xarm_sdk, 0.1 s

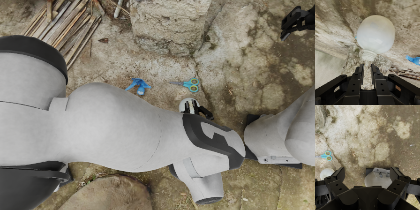R 215 -418 335, 0 0 -100, -33 -94 0, 85. L 136 -136 111, 89 -8 -44, -7 94 -32, 15. Camera -81 11 853, 30 -4 -95, -13 -99 0
right.set_servo_cartesian([215.4, -417.6, 335.4, 179.9, 0.2, -19.4])
right.set_gripper_position(849)
left.set_servo_cartesian([135.5, -135.7, 110.7, -143.9, 56.8, -144.2])
left.set_gripper_position(148)

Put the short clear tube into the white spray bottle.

right.set_servo_cartesian([215.4, -417.8, 335.4, 179.8, 0.2, -19.4])
left.set_servo_cartesian([135.5, -136.0, 111.0, -143.7, 56.8, -144.1])
left.set_gripper_position(235)
